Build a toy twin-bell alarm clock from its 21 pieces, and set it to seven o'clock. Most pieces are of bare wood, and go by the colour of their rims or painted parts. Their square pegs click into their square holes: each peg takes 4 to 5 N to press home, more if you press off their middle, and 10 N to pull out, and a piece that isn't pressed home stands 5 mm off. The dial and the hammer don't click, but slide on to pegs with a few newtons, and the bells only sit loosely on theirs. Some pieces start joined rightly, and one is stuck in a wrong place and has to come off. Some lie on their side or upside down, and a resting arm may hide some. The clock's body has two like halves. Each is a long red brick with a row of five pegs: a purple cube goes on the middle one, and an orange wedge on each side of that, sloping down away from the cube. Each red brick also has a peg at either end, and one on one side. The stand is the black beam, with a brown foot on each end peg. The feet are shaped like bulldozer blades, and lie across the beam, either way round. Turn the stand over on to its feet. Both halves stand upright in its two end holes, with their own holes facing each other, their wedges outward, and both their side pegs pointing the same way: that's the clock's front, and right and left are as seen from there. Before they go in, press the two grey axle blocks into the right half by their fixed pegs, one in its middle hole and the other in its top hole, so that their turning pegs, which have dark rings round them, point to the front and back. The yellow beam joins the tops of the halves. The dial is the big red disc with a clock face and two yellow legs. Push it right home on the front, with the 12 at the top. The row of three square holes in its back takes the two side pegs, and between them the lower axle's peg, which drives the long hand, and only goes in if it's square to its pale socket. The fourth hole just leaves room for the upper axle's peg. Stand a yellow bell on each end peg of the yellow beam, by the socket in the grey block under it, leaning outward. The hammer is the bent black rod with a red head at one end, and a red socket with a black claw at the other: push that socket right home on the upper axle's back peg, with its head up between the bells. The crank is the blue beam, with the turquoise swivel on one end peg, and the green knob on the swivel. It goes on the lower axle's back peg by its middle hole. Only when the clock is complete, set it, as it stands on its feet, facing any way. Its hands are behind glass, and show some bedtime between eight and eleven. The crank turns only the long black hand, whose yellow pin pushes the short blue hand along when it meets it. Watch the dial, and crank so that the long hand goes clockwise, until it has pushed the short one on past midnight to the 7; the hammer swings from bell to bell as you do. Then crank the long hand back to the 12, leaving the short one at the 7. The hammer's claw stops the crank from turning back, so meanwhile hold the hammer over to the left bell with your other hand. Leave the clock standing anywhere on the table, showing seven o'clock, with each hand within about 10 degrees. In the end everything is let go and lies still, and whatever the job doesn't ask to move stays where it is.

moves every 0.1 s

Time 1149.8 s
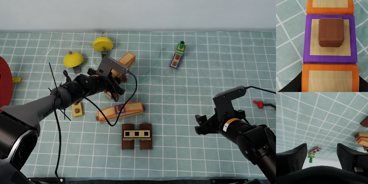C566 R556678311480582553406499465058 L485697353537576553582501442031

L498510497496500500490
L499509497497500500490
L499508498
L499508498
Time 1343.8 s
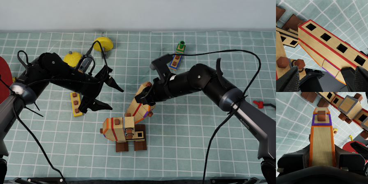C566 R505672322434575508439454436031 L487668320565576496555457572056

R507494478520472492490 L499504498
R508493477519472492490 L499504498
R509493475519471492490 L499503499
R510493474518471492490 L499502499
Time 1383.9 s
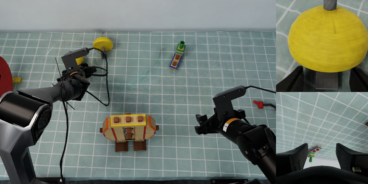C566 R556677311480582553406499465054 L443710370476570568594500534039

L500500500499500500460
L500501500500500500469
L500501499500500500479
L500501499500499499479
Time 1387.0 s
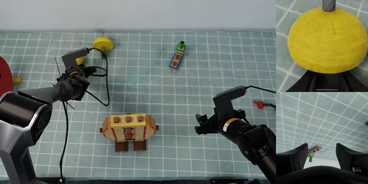C566 R556677311480582553406499465054 L443709370475570567594501534022

L510475505502503497490
L521466511504507495490
L531460516507511493490
L539456519509514492490
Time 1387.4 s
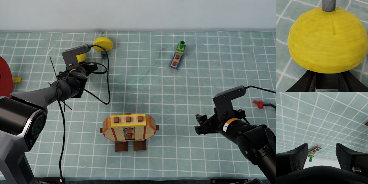C566 R556677311480582553406499465054 L447703370483571569596496528022

L543454519510516492490
L545454517510517492490
L546453515510518493490
L547453512509518493490
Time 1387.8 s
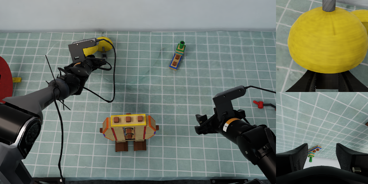C566 R556677311480582553406499465054 L459694373501567574598487511022

L547452510509518493490
L546451506509519494490
L546451503509519493490
L545450499509520494490
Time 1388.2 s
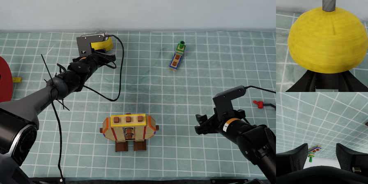C566 R556677311480582553406499465054 L472684373519562576598479492022

L545450496509521495490
L544450492509521496490
L544451489508521497490
L543451485508521497490
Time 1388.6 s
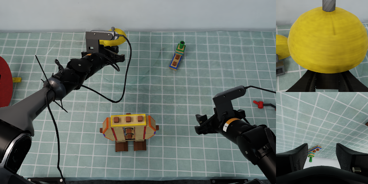C566 R556677311480582553406499465054 L485674370538558572593477471022

L541452481507521497490
L538453477506521498490
L537453474506521499490
L534455471506521500490
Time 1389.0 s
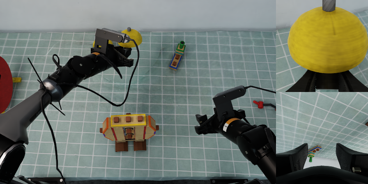C566 R556677311480582553406499465054 L496664361554556563583477450022

L532456468506522501490
L529459465506522501490
L526460463506522502490
L523462460506522503490
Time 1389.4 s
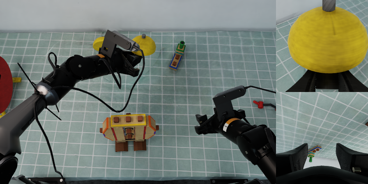C566 R556677311480582553406499465054 L504657349565557550570480431022

L521463458507523504490
L517466455507523504490
L514468454507523505490
L511470453507523505490
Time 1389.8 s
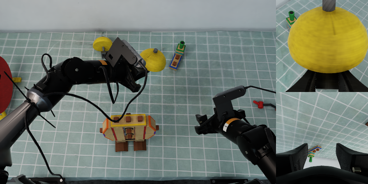C566 R556677311480582553406499465054 L508651334572560534552485416022

L508471452507523506490
L505473451507523506490
L502475451507523506490
L498479451507524506490
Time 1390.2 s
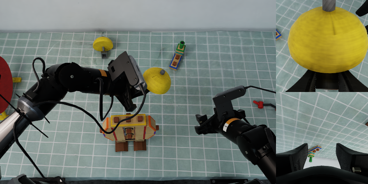C566 R556677311480582553406499465054 L509647318573566518531491405022

L496481451507524506490
L495485456507521505490
L494489461507519503490
L496496474506513501490
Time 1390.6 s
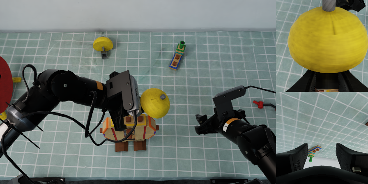C566 R556677311480582553406499465054 L506646305571571505510497401022

L497503482504509501490
L500504490503506500490
L501501495503504498490
L502495497503502497490
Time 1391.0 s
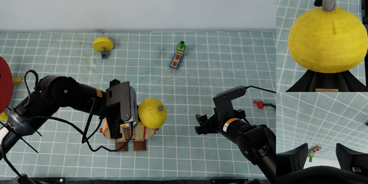C566 R556677311480582553406499465054 L505650301568573501504497400022

L504491499503501497490
L505487500503500496490
L505487500503500496490
L504487501503500496490
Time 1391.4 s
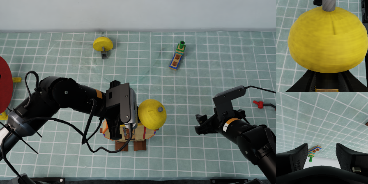C566 R556677311480582553406499465054 L505651301568573501503498400022

L504488500502500496490
L504488500502500496490
L504488500502500496490
L504488500502500496490
L504488500503500496490
L504489501502501497490
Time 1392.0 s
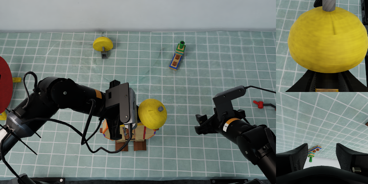C566 R556677311480582553406499465054 L505650301570572502504499400022

L503492501
L503493501
L503494500
L503494500
L502494501
L502494501
L503494500
L503494500
L503494500
L502494501
L502494501
L502494500
L503494500
L503494500
L503494500
L502494500
L502494501
L502494501
L503494500
L503494500
L503494500
L502494501
L502494501
L502494500
L502497500501501500490
L502500501
L501501501501500501490
L501503501
L501504501
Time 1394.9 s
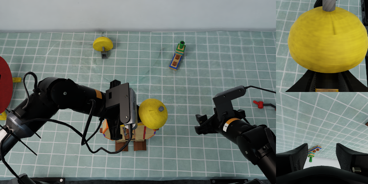C566 R556677311480582553406499465054 L505649301570572502504499400022

L501506502
L501504501
L501502501
hold
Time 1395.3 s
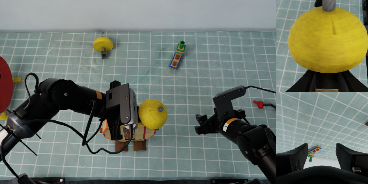C566 R556677311480582553406499465054 L506650301570572502504499400022

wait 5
L501502501
L501503501500501501490
L501503500
L501503500
L500503500
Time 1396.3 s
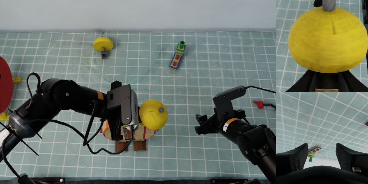C566 R556677311480582553406499465054 L506651301569572502503500400022

L500503500
L500504500
L500505500
L500506500
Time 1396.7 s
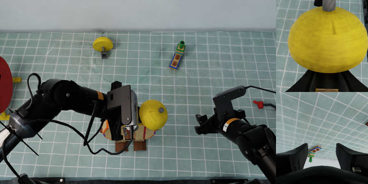C566 R556677311480582553406499465054 L506652301569572502503501400022

L500506500
L500506500
L501506500
L501506500
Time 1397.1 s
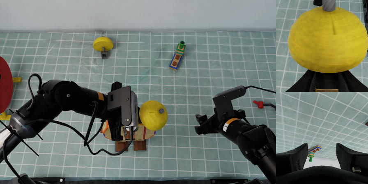C566 R556677311480582553406499465054 L506652301569572502502501400022

L500505500
L500505501
L500503501
L500503501
L500503501
L500502501
L500503501
L500503501
L500503500
L500502501
L500502501
L500502501
L500502501
L500502500
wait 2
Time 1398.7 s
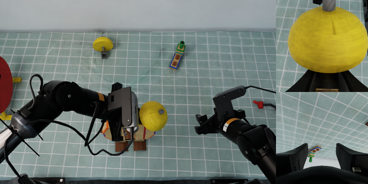C566 R556677311480582553406499465054 L506654301569573502502501400022

hold
L500502501
L499503502499499500490
L499504501
L500504501
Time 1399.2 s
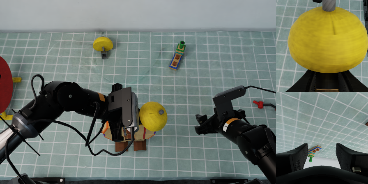C566 R556677311480582553406499465054 L506655301569573502503500400022

L500503501
L499502501
L499502501
L499502501
L499502501
L499502501
L499502501
L499502501
L499502500
L499502500
L499502500
L499502500
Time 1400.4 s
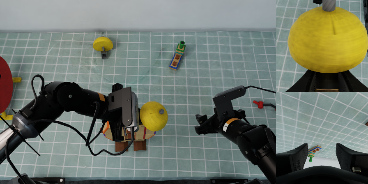C566 R556677311480582553406499465054 L506655301569572502503500400022

L499502500
L499502500
L499502500
L499502500
L499502500
L499502500
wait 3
L499501500500500501525
L499501500500500501525
L494497500500500501519
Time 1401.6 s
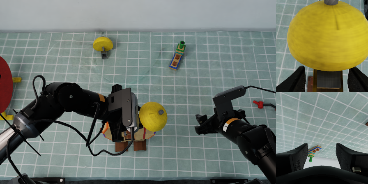C566 R556677311480582553406499465054 L505656301568573502503499400044

L491488500
L484479505501498498500
L480472509501496497500
L489471528501487493500
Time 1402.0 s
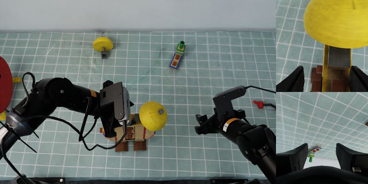C566 R556677311480582553406499465054 L500655305567574504509497400045

L500474546501480490500
L509480560501474488500
L514487567501471487500
L514492567500471487500
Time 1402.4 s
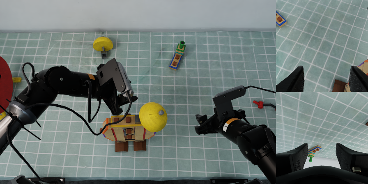C566 R556677311480582553406499465054 L501654323569568523536495407045

L513494566500471486500
L509498566500471486500
L506501565501470486500
L500506563501470487500
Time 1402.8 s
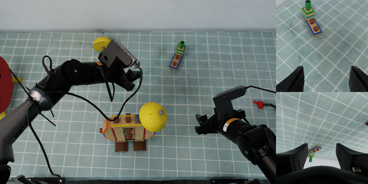C566 R556677311480582553406499465054 L502660344565562544563488424045

L496509561501470488500
L490515555501470490500
L485520551501470492500
L479524545501471495500
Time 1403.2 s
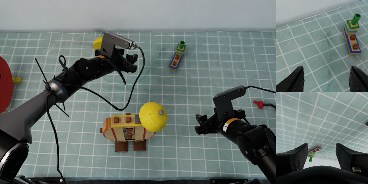C566 R556677311480582553406499465054 L496670362550559564585484449045

L475530538500472497500
L471533530499473500500
L469534525499474501500
L466534519499475504500
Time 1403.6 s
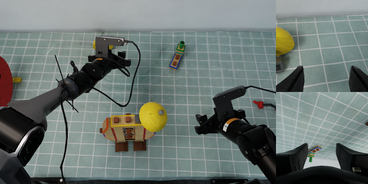C566 R556677311480582553406499465054 L484685372525561575597485479045

L464535515499476505500
L467530512499480506500
L472526510499482505500
L482519511500487503500
